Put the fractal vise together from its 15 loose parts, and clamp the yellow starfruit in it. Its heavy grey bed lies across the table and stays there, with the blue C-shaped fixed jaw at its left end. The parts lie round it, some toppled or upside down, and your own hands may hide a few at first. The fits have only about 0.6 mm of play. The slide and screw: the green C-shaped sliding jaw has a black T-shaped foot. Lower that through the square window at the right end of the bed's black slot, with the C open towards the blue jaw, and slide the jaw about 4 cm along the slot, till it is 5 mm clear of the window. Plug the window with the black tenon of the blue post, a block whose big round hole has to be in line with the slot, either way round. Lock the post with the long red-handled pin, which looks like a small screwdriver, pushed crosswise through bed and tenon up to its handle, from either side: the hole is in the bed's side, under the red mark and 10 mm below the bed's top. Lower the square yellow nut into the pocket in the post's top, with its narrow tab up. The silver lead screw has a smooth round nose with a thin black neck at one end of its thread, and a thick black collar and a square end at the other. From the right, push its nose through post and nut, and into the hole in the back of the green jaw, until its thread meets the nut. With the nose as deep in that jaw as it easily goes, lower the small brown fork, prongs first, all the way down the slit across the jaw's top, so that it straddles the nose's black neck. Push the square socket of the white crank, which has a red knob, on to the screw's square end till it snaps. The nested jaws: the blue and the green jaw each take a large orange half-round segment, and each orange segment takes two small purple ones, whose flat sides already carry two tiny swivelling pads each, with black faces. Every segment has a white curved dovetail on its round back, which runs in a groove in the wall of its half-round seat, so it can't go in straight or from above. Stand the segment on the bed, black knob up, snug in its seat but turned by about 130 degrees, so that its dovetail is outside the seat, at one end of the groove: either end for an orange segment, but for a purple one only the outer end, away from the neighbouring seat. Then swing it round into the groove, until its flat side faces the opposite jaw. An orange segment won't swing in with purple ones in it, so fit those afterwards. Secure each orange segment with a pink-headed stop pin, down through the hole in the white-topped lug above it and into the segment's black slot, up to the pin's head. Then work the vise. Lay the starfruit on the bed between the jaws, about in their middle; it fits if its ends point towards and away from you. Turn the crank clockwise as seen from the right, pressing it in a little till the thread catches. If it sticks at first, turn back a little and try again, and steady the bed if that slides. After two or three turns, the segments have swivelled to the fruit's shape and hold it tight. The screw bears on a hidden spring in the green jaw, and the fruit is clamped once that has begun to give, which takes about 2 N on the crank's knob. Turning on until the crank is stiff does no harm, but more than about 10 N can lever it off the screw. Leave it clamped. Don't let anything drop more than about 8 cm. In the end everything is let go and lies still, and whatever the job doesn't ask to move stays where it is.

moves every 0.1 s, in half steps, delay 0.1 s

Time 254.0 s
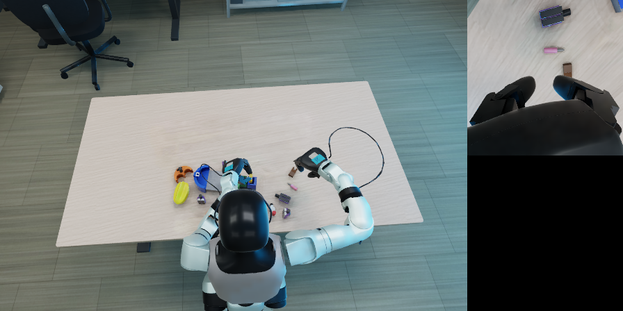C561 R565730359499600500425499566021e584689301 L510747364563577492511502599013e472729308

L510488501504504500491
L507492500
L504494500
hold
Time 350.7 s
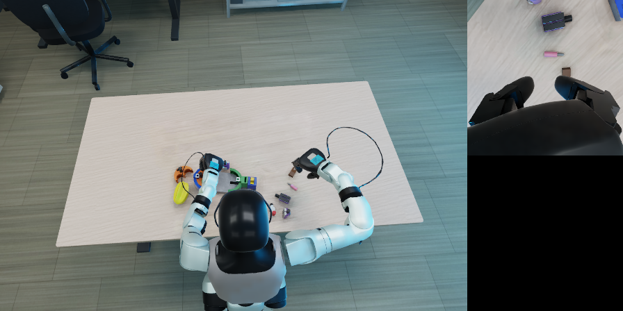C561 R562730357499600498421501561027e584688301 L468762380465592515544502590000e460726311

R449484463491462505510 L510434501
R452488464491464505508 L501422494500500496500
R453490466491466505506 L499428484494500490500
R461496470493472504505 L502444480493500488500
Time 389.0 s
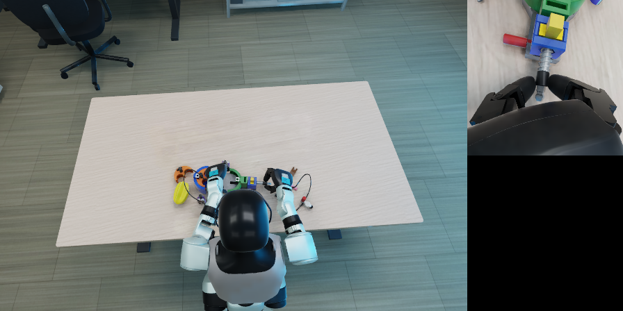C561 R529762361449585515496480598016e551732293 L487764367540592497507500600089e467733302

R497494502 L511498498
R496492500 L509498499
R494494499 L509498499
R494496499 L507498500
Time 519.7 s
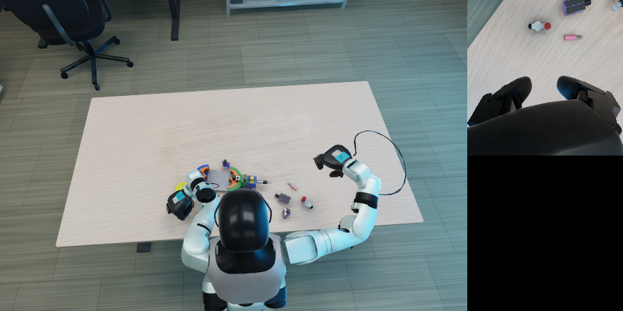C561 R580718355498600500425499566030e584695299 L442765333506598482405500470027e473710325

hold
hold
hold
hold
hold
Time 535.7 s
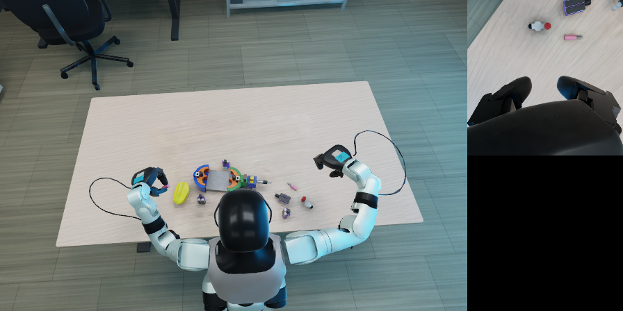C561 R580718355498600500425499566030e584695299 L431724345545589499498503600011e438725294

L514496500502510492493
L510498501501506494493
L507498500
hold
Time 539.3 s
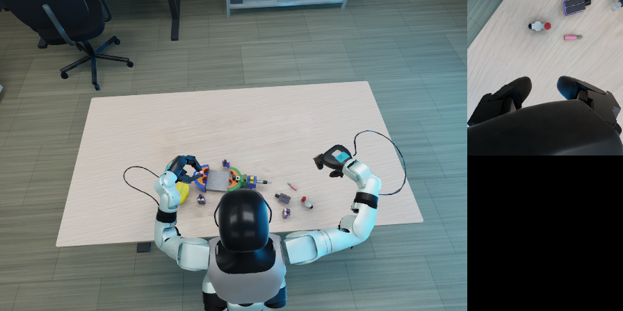C561 R580718355498600500425499566030e584695299 L465719356581559495506499600011e439722300

L577510523495504473493
L577516523495504473493
L579522524498506473493
L577524523498506473493
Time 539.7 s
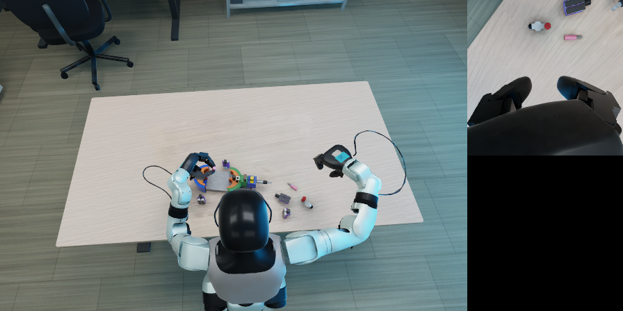C561 R580718355498600500425499566030e584695299 L477721360590544493507501600011e447726304

L572532521501506476493
L574540520501508476493
L573546519501510476493
L558550514500508481493
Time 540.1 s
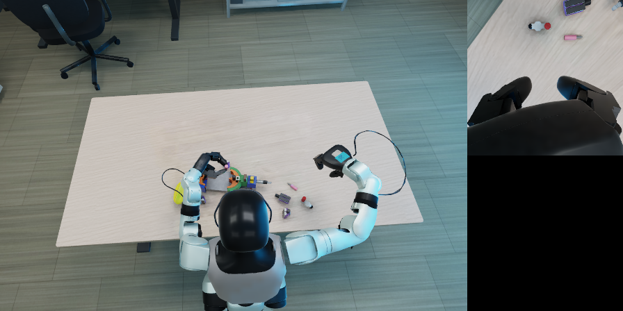C561 R580718355498600500425499566030e584695299 L488728364595529493508500600011e457730304

L549548507502508487493
L540542504502506492493
L536532501502508492493
L532526499502508492493
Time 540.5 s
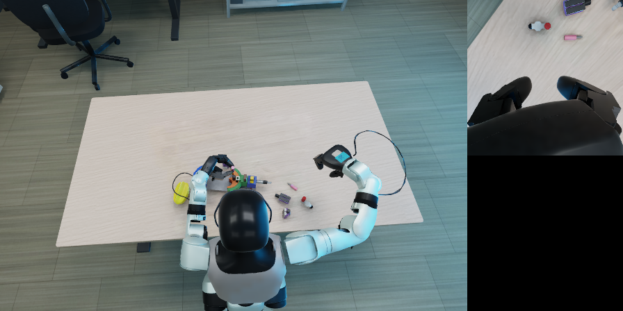C561 R580718355498600500425499566030e584695299 L493737367597523492508501600011e461732303

L529516498503508493493
L527510498504506495493
L524508497504506495493
L524508497504506495493
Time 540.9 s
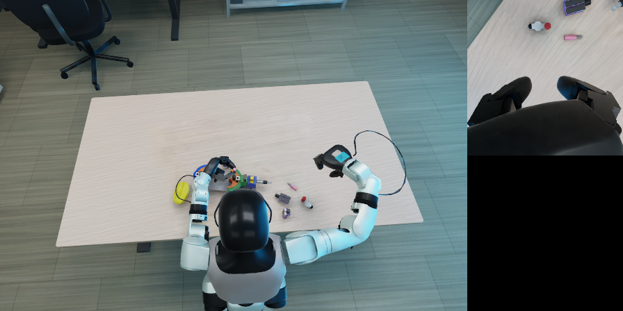C561 R580718355498600500425499566030e584695299 L495741367597521492509501600011e463732303

L523510495501506494493
L523510495502506496493
L523506495502508496493
L521500496502508496493
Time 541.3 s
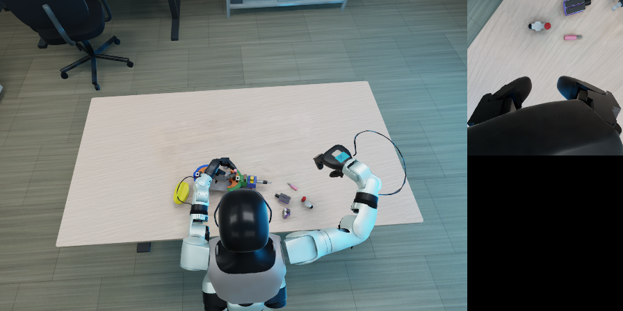C561 R580718355498600500425499566030e584695299 L496744367598520492509501600011e463732303

L521494496502506496493
L521488496503506498493
L521488496503506498493
L521490496503506498493
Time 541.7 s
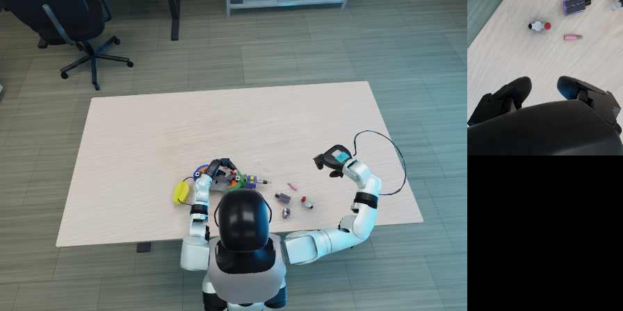C561 R580718355498600500425499566031e584695299 L496745367598519491509501600011e463732303

L517492497503506498493
L511494498
L506494499
hold
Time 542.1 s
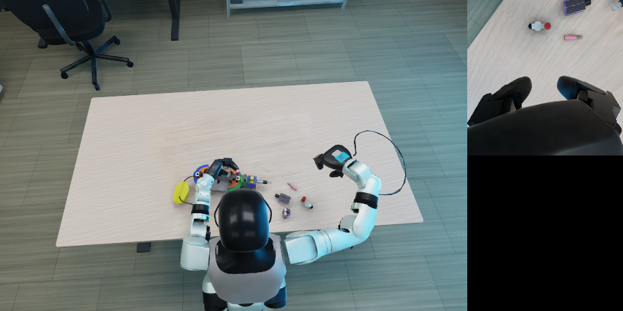C561 R580718355498600500425499566031e584695299 L498744367598519489511499599011e464732304

hold
hold
hold
L498504501496498500493
L497506499492496503493
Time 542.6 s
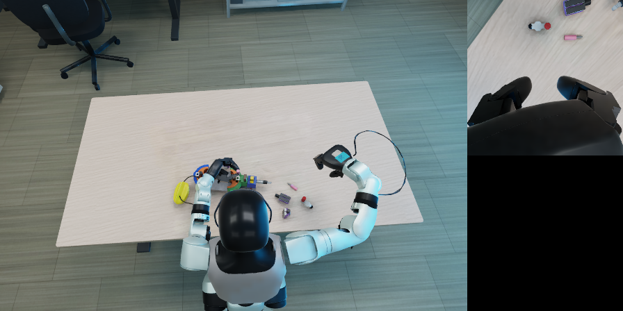C561 R580718355498600500425499566031e584695299 L498744367598519489511499599011e464732304

L497506499490496504493
L497504499492496503493
L497508499495498503493
L498506501
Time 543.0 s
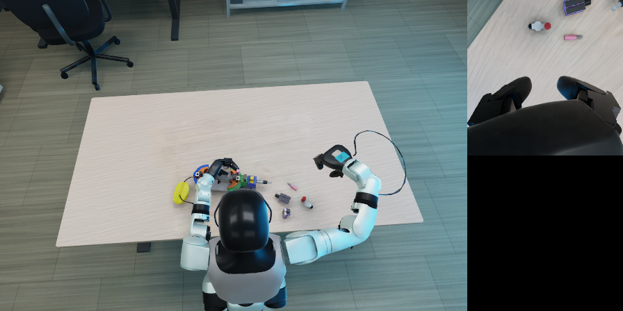C561 R580718355498600500425499566031e584695299 L498744367598518490510504599011e464732304

L497506499
L497504499
L497504499
hold
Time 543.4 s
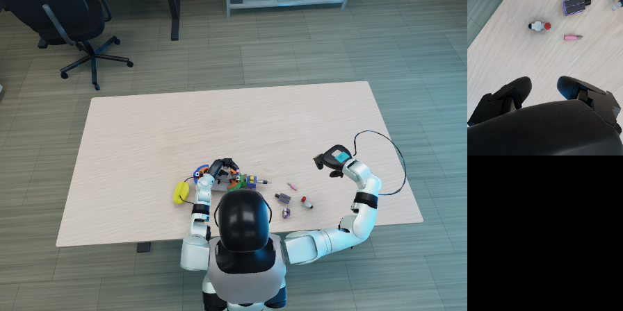C561 R580718355498600500425499566031e584695299 L498744367598518490509504599011e464732304

hold
hold
L498506501
L498510501
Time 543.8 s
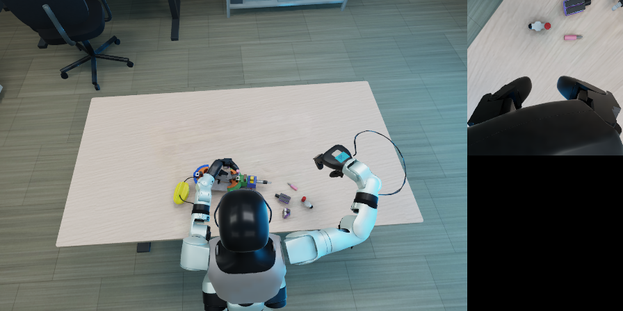C561 R580718355498600500425499566031e584695299 L498745367598519490509504599011e464732304

L498516501
L498516501
L498512504
L498512504
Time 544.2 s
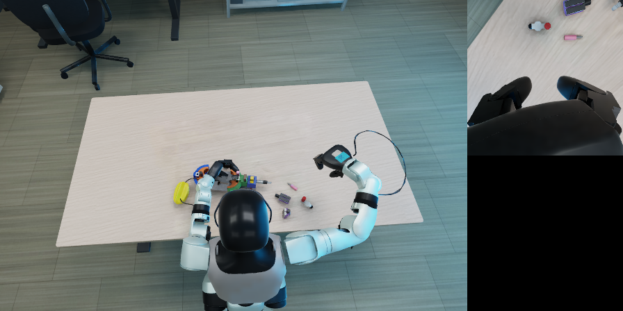C561 R580718355498600500425499566031e584695299 L498747367598519489510505599011e464732304

L498514504
L498508504
L499506503
L499504503
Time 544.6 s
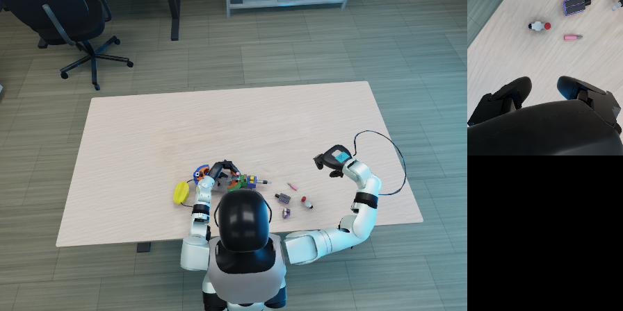C561 R580718355498600500425499566031e584695299 L498750366597520489510505599011e464732304

L499504503
L499504503
L499506503
L499508503
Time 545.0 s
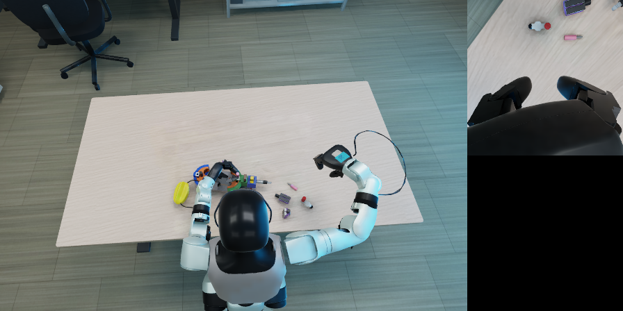C561 R580718355498600500425499566031e584695299 L498751367597520490510504599011e464732304

L499512503
L499514503
L499512503
L501506502
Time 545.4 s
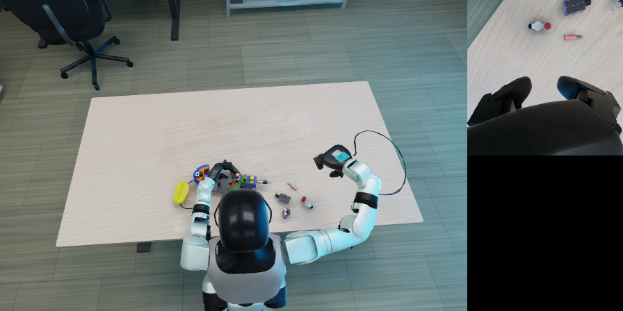C561 R580718355498600500425499566031e584695299 L498753367597520490510504599011e464732304

L500504500
L501504502
L501506502
L501508502
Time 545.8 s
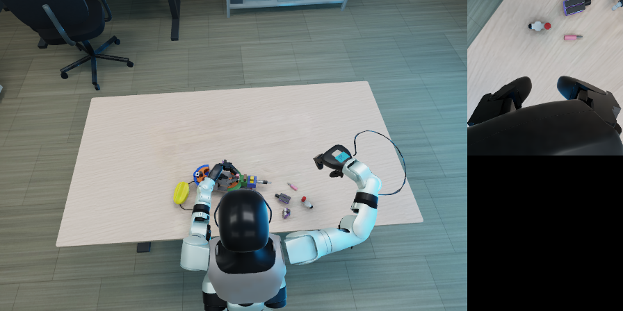C561 R580718355498600500425499566031e584695299 L498754367597520490510504599011e464731305

L500506500
L498506501
L500500500500500500493
hold
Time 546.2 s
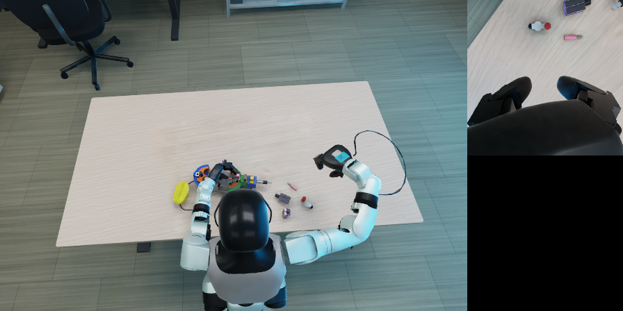C561 R580718355498600500425499566031e584695299 L498754367597520489510503599011e464731305

hold
hold
L500500500500500500518
L498500501500500500518
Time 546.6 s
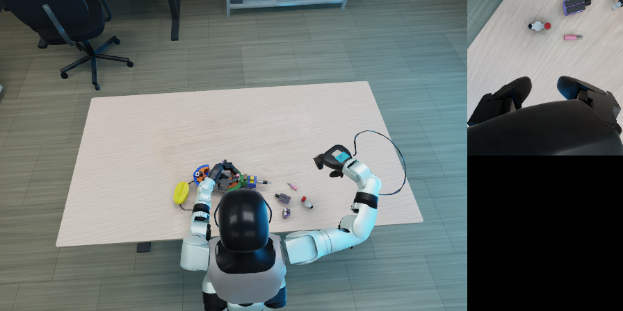C561 R580718355498600500425499566031e584695299 L498754367597520489510503599011e464731305

L498500501500500500514
L500500500500500500509
L500500500500500500507
L500498500500500500506
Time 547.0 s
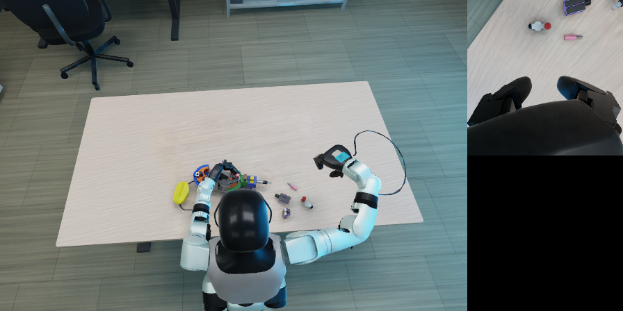C561 R580718355498600500425499566031e584695299 L498755367597520489510503599017e464731305

L500498500500500500506
L500498500500500500505
L500500500500500500505
L500500500500500500505
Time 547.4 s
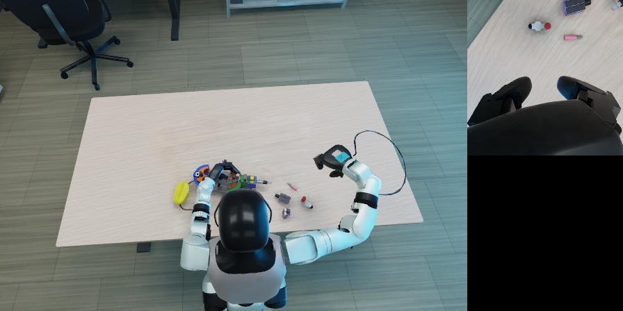C561 R580718355498600500425499566031e584695299 L498754367597520489510503599018e464731305

L500502500500500500505
L500502500500500500505
R498508501500506500500 L494500501500500500505
R494514501500512500500 L487496501500500500505
R489524505500524500500 L474490504500500500505
R485530507502532499500 L465484505501498497505
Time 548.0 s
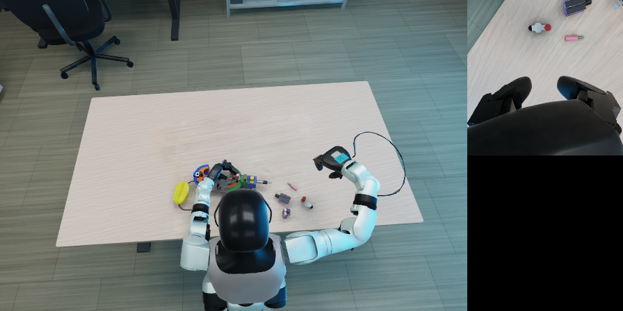C561 R579721354498600499428500570031e585696297 L496755367597521489511503599018e463731305

R483534511503540498495 L467458504501498497505
R482534513506544499495 L474432504501498497505
R491518512506532499500 L482442504502498499505
R494518509503528498500 L491440501500498500505
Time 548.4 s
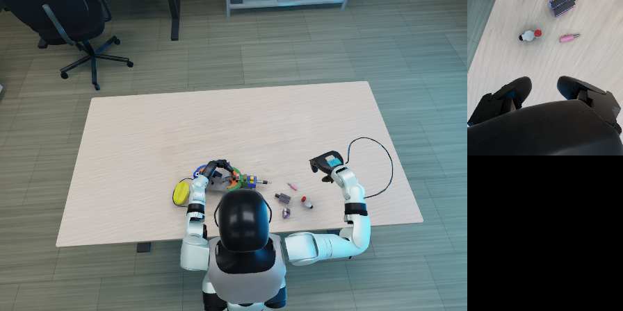C561 R576728355497600499445499584030e584702293 L491748368597521490510503599018e461731304

R495520508502528496500 L494432499500500500505
R490530504501530497500 L494424499500498500505
R492532503500530496500 L489422497500498504505
R492530503500530496500 L482418494501498506505
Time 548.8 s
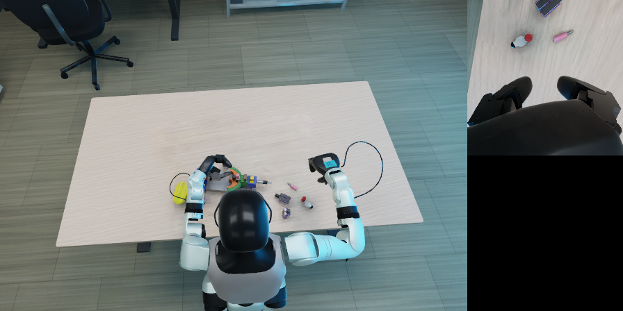C561 R574731356497600500460498592030e583707291 L491736367597521489511503599018e459730305

R494530501500528496500 L478418495501498509505
R490530504500532496500 L464432487501496516505
R489534505500534496500 L446444482502496522505
R489530505501530494500 L445458480502496522505
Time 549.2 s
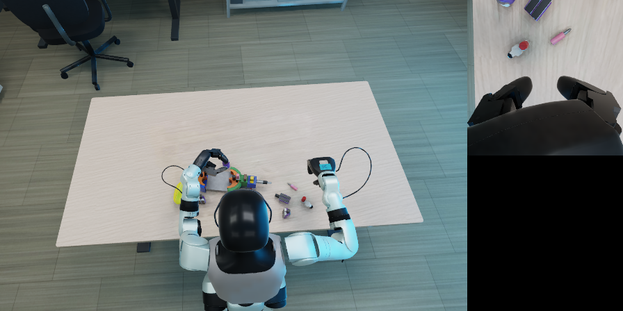C561 R572737356497600499477500597030e580712292 L486724365595528489511503599018e455727307

R490532504501532494500 L441470477503496524505
R489534505501534494500 L433480476503494528505
R490530504501528494500 L438488480504494526505
R492528503501528494500 L435492479504494526505
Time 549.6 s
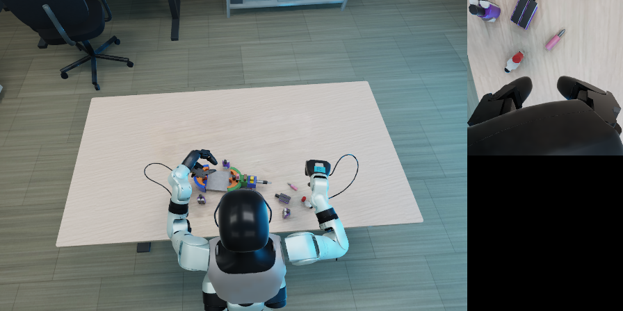C561 R569743357497600499496500600030e575718293 L476719361590543490510503599018e446724306

R492530503501530494500 L429494476505494527505
R488530503501530494500 L424494479506492529505
R489530502500528493500 L425492478506494529505
R489530502501528494500 L420492477507494531505
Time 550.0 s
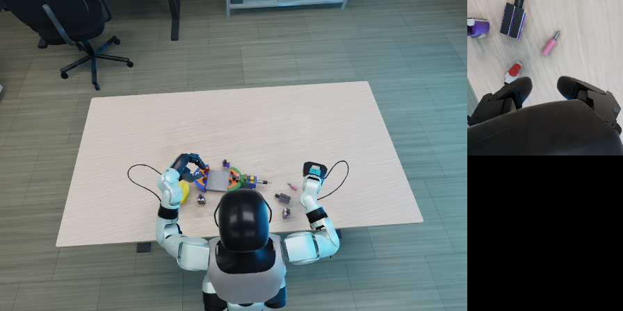C561 R567748357497600500514501599030e570722296 L465719356582557491508504600018e438721301

R490526504501526494500 L424494476506494529505
R488530503501530494500 L421492476509494530505
R486534504501534494500 L419492475508492532505
R486528504501526494500 L429490480507492526505
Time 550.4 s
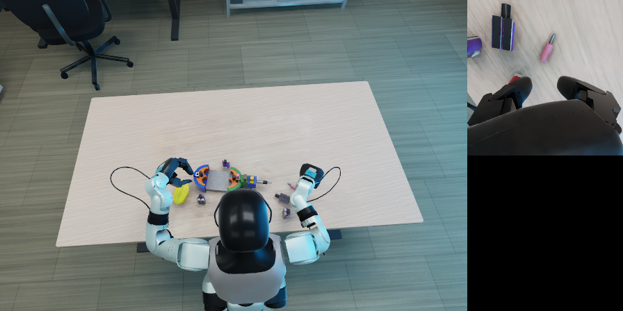C561 R565754357497600499532501595030e564726299 L453720351571570493507503600018e433718295

R488528503500526493500 L430496482507494526505
R487526506502528492500 L426504480507494526505
R483526503501526494500 L426506480507492526505
R490522504502522492500 L442512489508492521505
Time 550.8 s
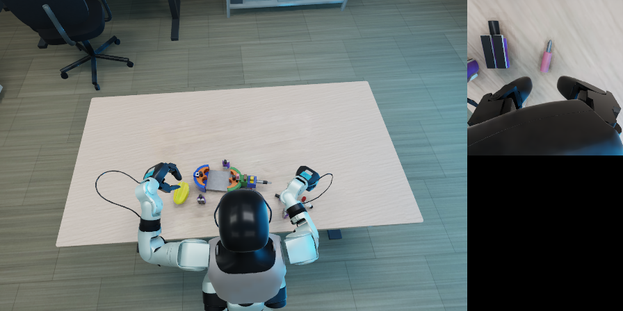C561 R562759358497600499549502587030e556728302 L443721347559580494506503600018e430716289

R490518504502518492500 L455518495508492516505
R489514505503514493500 L464524494506494513505
R490510506503512493500 L469520496505494511505
R490506506501508494500 L473514498505494509505
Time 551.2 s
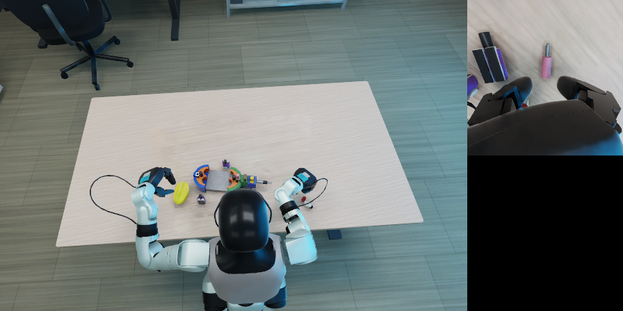C561 R561763358498600499560502580030e550728305 L438726345552585495506502600018e429717285

R489504505502504496500 L477510500504494507505
R489502505502502496500 L478510499504494502505
R485502507502500496500 L481512500504494502505
R485502507501502497500 L483514499502492503505
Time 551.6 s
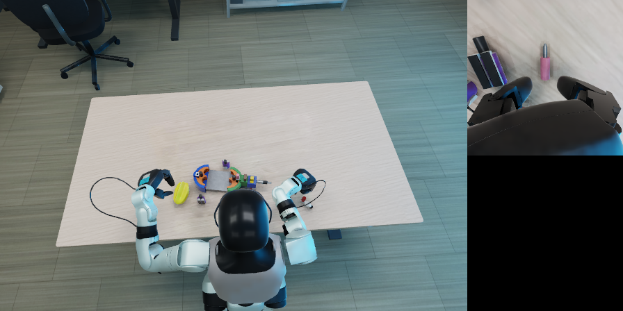C561 R561765358499600499565501576030e548728306 L436729345551586496506501600018e430718283

R485502507 L482512502502492503505
R487500506 L484508501502494503505
R487498506502496496500 L486502500501494502505
R488494507504496495500 L486500500501494502505
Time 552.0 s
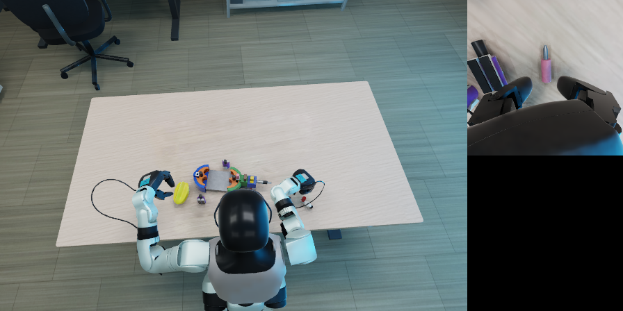C561 R561766358499600498567502574030e546728307 L436731345550586497505500600018e431719282

R488494507502496496500 L486498500501494502505
R488492507502494496500 L486498500501494502505
R486492508502494496500 L486498500502494503505
R490494506502494496500 L487496501
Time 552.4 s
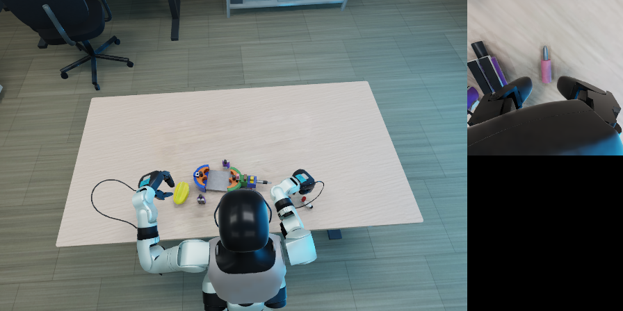C561 R560766358499600498567502574030e546728308 L435731344550586497504501600018e431719282

R494494506502496496500 L491496501
R498496504 L496498500
R499498503
hold
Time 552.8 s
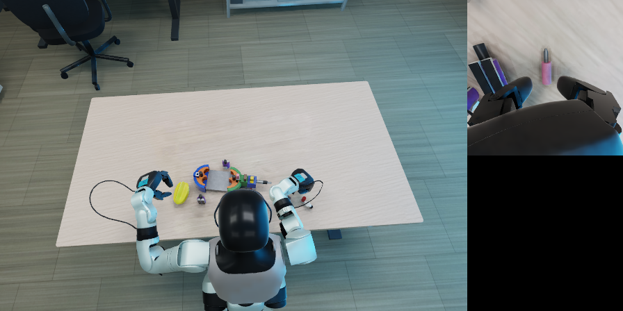C561 R560765359500600499566501575030e545728308 L434731345549587499503500600018e431719282

hold
hold
hold
R500506500
R500512500503498501500
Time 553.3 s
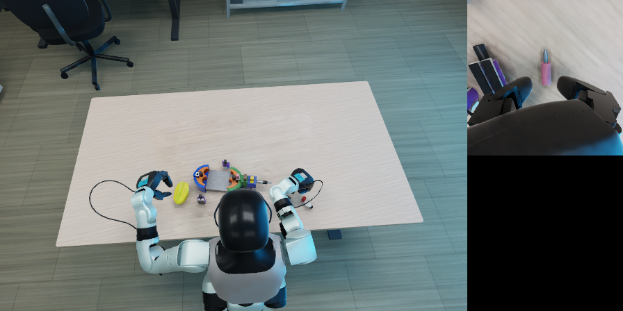C561 R559765359501600500566500575030e545728308 L434731345549587499503500600018e430718282

R500520500
R501526497
R500528496
R500522496
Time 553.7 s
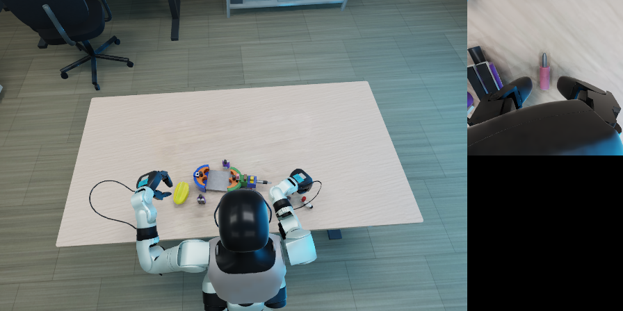C561 R559768359502600502564498577030e544728307 L434731345549587499503500600018e430718282

R501518497
R501518497
R499520498
R499516498
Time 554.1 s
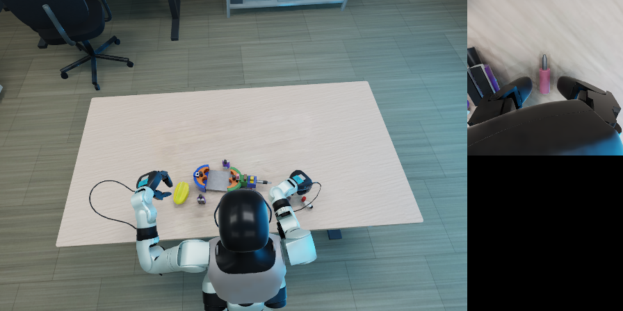C561 R559770359502600501564498577030e543728308 L434731345549587499503500600018e430718282

R498514497
R498508497498500504472
R498506497498500504472
R499504498499500503481
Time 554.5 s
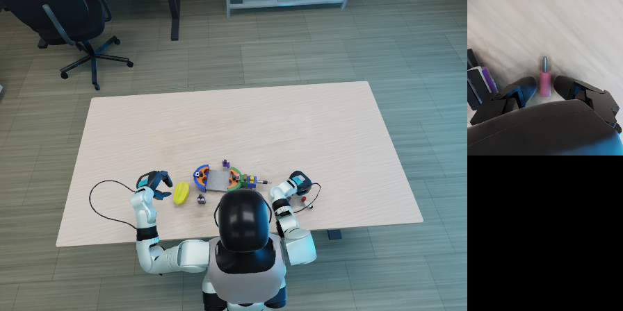C561 R559772359501600501564499577016e542728308 L434731345549587499503500600018e430718282

R501504497499502503492
R501502497499500503493
R501502497499500503493
hold
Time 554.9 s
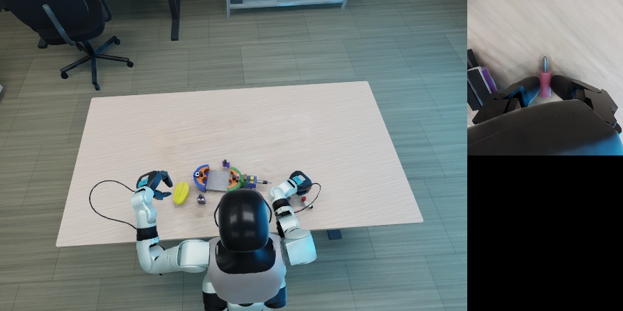C561 R559772359500600501564499576012e542728308 L434731345549587499503500600018e430718282

hold
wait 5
R499494498
R499486498
R494470494499488498493
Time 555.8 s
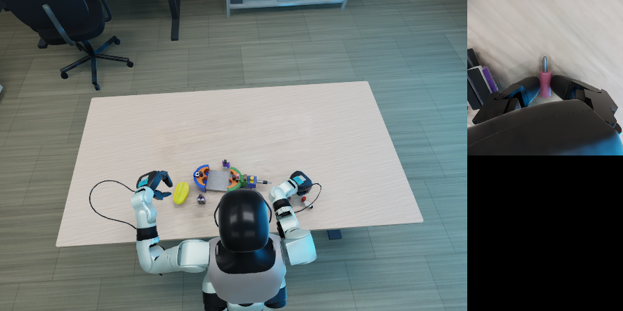C561 R559772359498600501565501576012e543728307 L434731345549587499503500600018e430718282

R488454496502476496493
R478450499506464494493
R467456499507460496493
R463468497505456497493
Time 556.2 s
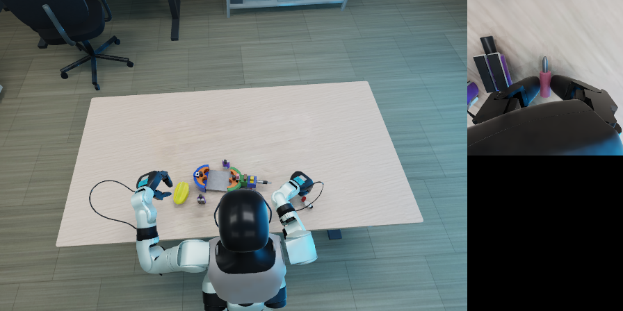C561 R558767356498600498555502584012e549730303 L434731345549587499503500600018e430718282

R462472495506452499493
R465476496506452499493
R466478495506452499493
R464482494504452500493
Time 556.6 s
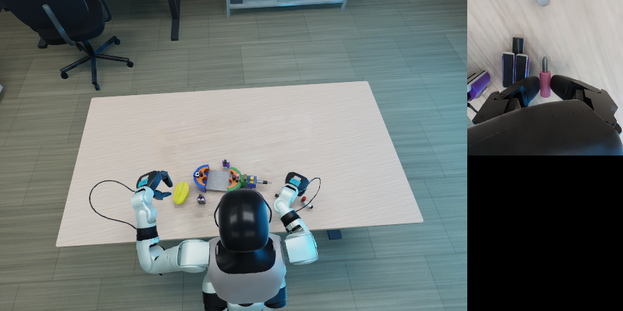C561 R553764354500600499530501595012e554731297 L434731345549587499503500600019e430718282

R464484492504452502493
R465484493506454501493
R465484493506454501493
R468486494506456501493
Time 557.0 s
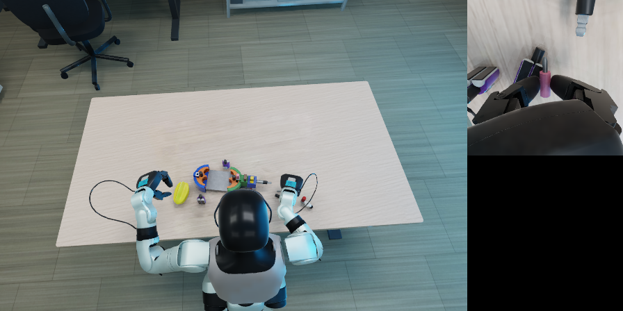C561 R547763351500600499502501600012e560730292 L434731345549587499503500600019e430718282

R470488493504458502493
R469490491504458502493
R469490491504456502493
R468490489504454502493
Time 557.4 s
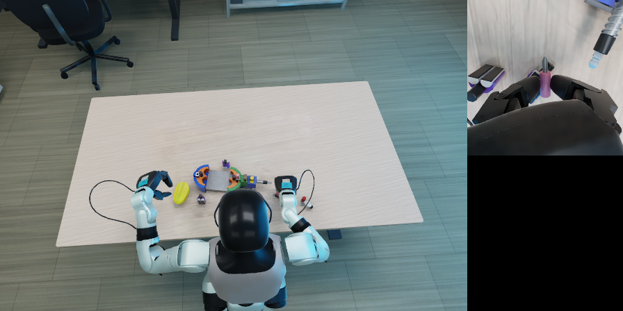C561 R543762349500600499476501597012e564728290 L434731345549587499503500600019e430718282

R468490489504454502493
R466492491504454502493
R468492489504454502493
R468492489502454503493
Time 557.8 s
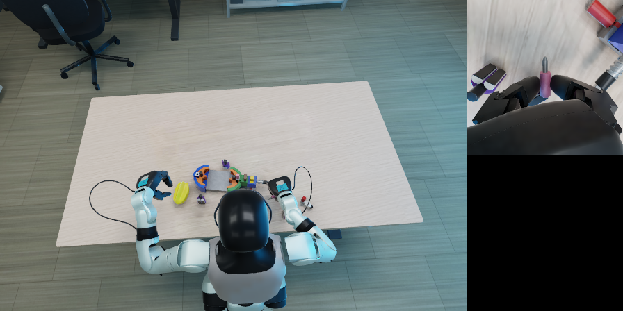C561 R538762346500600499450501586011e568725290 L434731345549587499503500600019e430718282

R466492491502454503493
R467492492504454502493
R469496491504456502493
R470496490502458503493
